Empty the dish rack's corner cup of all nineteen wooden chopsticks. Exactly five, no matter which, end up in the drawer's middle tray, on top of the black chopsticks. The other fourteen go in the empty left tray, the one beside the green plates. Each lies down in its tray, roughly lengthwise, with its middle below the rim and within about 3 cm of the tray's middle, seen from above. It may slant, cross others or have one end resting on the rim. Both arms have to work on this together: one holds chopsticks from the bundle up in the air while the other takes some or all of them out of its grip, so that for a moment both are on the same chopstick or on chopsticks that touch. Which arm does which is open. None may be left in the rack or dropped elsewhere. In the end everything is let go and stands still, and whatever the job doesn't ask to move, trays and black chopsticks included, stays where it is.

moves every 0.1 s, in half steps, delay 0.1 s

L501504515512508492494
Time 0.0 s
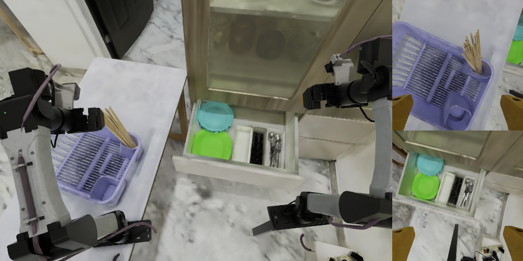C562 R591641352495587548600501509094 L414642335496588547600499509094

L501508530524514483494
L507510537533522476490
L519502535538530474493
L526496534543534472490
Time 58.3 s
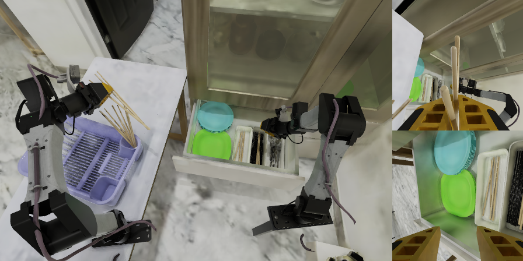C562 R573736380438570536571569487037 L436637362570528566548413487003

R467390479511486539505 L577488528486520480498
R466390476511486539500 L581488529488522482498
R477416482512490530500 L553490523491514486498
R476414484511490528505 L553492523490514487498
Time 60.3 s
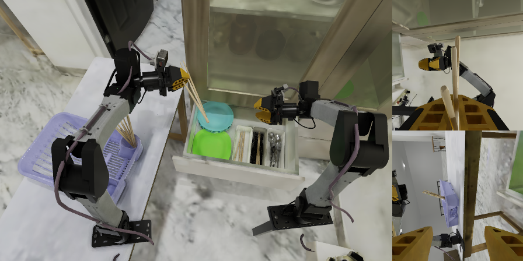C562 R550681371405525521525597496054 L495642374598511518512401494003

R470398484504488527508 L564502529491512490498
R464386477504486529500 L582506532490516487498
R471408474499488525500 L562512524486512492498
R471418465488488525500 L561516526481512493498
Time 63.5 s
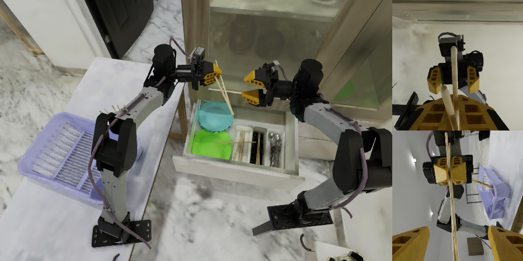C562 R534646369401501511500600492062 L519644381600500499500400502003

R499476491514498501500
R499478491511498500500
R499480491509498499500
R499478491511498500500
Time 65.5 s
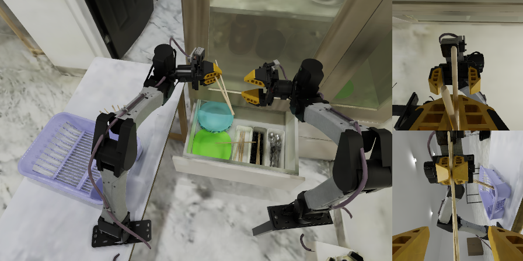C562 R534646369401501511500600493062 L519644381600500499500400503003

R511506498513504499500
R523534507513508494500
R533560515512512492500
R529558513511510494500
R534572517511512494495
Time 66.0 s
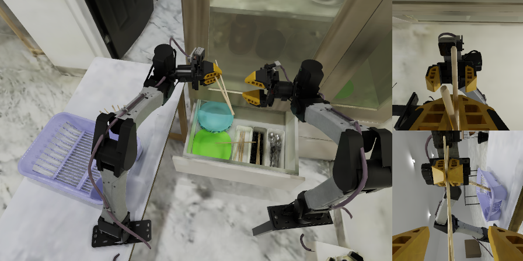C562 R537650371401503515502600496062 L519644381600500499500400503003

R535584520507514492495
R543596523505516491500
R534574517507512492500
R535574516508510490495
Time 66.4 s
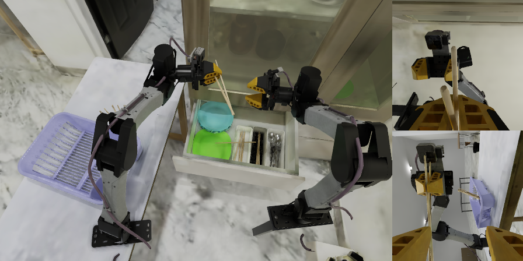C562 R541661375403506522505600495057 L519644381600500499500400503003

R535578516508510490495
R541592520509512488500
R534574511508510490500
R533576509510506487500
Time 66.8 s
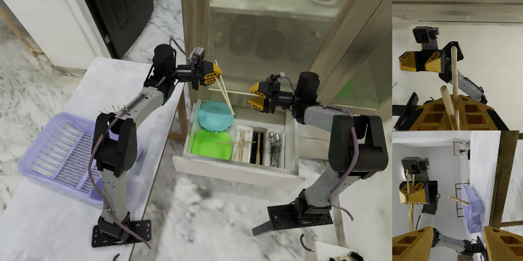C562 R546672379404510527510599496053 L519644381600500499500400503003

R532580510511502483500
R536590518516500481500
R530556522526500482500
R529546526532492478493
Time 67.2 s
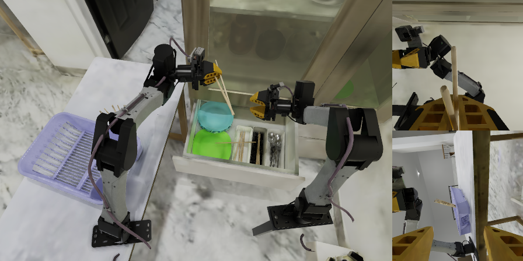C562 R549687379406520527517598490053 L519644381600500499500400503003

R529554526531486471493
R530558529537484471500
R528560528545478466500
R524560526542472463500
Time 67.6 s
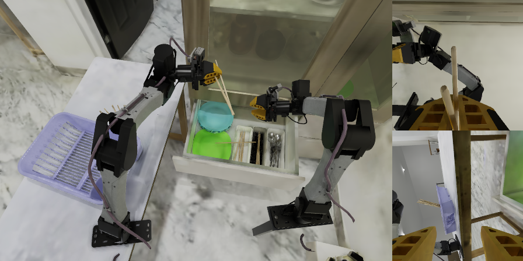C562 R552697381407532519531595490046 L519644381600500499500400503003

R523564528544466459500
R523568528544462459500
R520570525540460458495
R519572522537460459495
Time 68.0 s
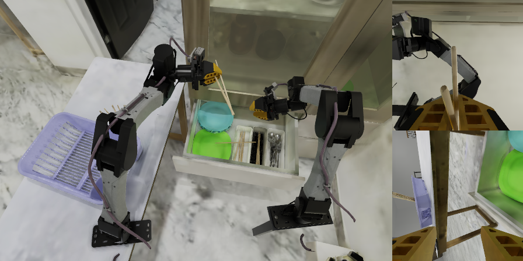C562 R555707384414550508550586505044 L519644381600500499500400503003

R514574518535460460500
R511576515530458460500
R510578513525458463500
R512578513525458464500
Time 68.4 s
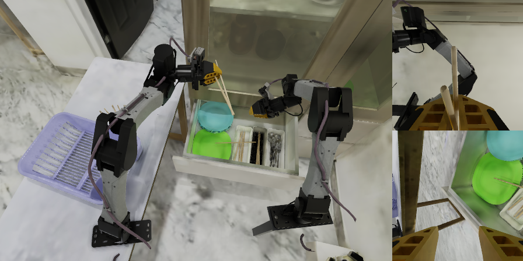C562 R557719387425566499564572525042 L519644381600500499500400503003

R513578511524456466500
R512578509524454466500
R510578506525452469495
R509576505525452473495
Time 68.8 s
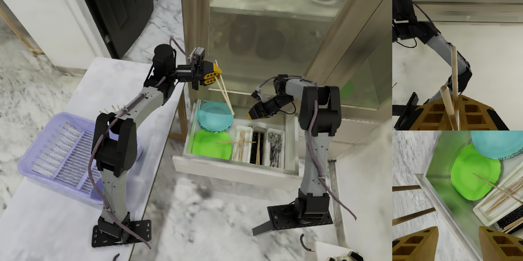C562 R558730388440579492569557546039 L519644381600500499500400503003

R509576504525452475500
R509574504524450477500
R508574507525448480500
R505572508526448482500
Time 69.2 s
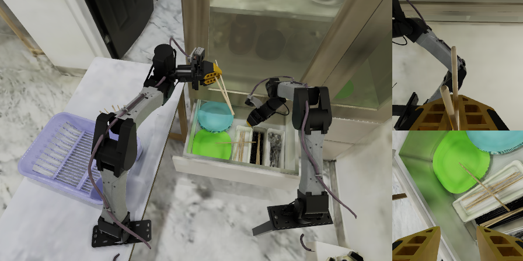C562 R559742388453588487563543565037 L519644381600500499500400503003

R504572506527448485500
R503570503525446486500
R503570499523446485494
R503572497522444487494
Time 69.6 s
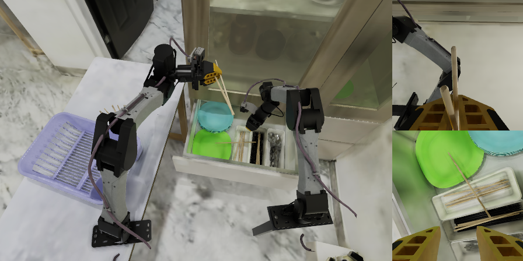C562 R560752389465593489548528583034 L519644381600500499500400503003

R503572499522444487500
R504572495520444486500
R503552493514460491500
R502548490512462492500
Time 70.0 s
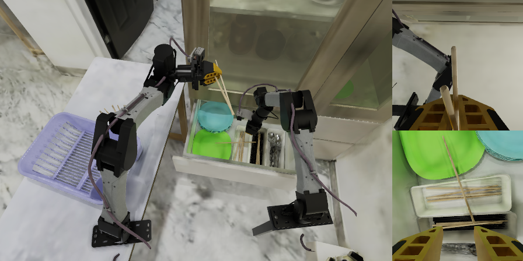C562 R560762390474596492528515595032 L519644381600500499500400503003

R502548490512464492500
R503554482507464492500
R502546473502474494500
R502542473500476496500
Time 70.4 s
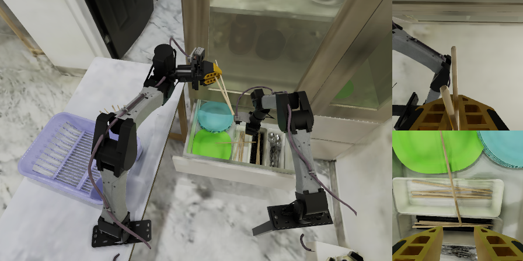C562 R560767392479598497515506599032 L519644381600500499500400503003

R500538477501478496500
R501542475501478496500
R500542472500478496500
R502542468497480497500
